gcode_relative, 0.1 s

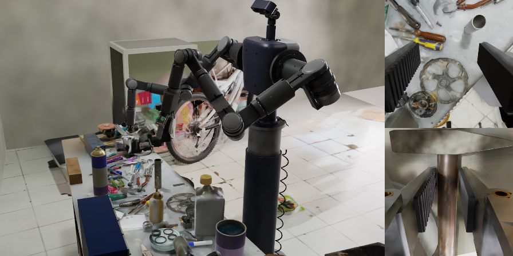R 571 -483 16, 12 15 -98, -31 -93 -18, 21. L 554 127 290, 20 -15 -97, -68 -73 -3, 55. Camera 994 1675 901, -32 -88 -34, -94 35 0

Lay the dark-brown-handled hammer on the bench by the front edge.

T1 G91 G1 X0.3 Y0.2 Z-0.3 A0.0 B0.1 C-0.2 S9.7
T2 G91 G1 X0.0 Y0.0 Z0.0 A0.0 B0.0 C0.0 S56.5
